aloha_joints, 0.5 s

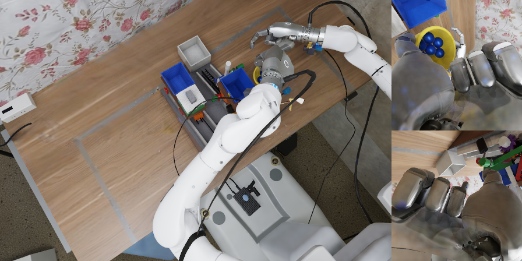R joints -44 -47 -12 -76 1 27 32, 590 -224 182, 4 74 -67, -100 5 0, 35, tips -63 -139 237, -59 -183 237, -29 -143 139, -8 -143 134, 11 -149 126. L joints 0 30 52 -122 46 -18 -58, 471 -117 341, 47 9 -88, 50 -85 18, 75, tips -74 126 221, -77 218 222, -33 153 124, -12 156 120, 8 161 112. Camera 275 271 1205, 20 -14 -97, -58 -81 0
[-0.004, 0.516, 0.901, -2.123, 0.801, -0.319, -1.005, 0.79, -0.074, 0.126, 0.221, -0.077, 0.218, 0.222, -0.033, 0.153, 0.124, -0.012, 0.156, 0.120, 0.008, 0.161, 0.112, -0.771, -0.826, -0.204, -1.324, 0.024, 0.474, 0.552, 0.37, -0.063, -0.139, 0.237, -0.059, -0.183, 0.237, -0.029, -0.143, 0.139, -0.008, -0.143, 0.134, 0.011, -0.149, 0.126]

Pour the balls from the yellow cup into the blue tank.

[0.025, 0.535, 0.881, -2.116, 0.775, -0.325, -0.950, 0.34, -0.074, 0.126, 0.221, -0.077, 0.218, 0.222, -0.033, 0.153, 0.124, -0.012, 0.156, 0.120, 0.008, 0.161, 0.112, -0.771, -0.826, -0.204, -1.324, 0.024, 0.474, 0.552, 0.39, -0.063, -0.139, 0.237, -0.059, -0.182, 0.237, -0.029, -0.143, 0.139, -0.008, -0.143, 0.134, 0.011, -0.149, 0.126]
